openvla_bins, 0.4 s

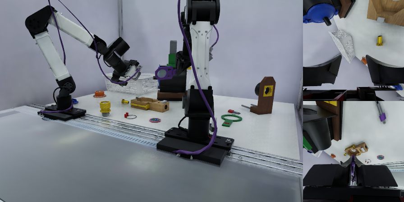R 129 -135 1009, 0 83 56, 23 55 -81, 8. L -130 -120 1132, 46 49 74, -45 85 -27, 86. Camera 284, 0 -97 -23

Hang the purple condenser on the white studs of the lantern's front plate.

135 108 135 149 117 98 0 98 123 157 99 108 140 255
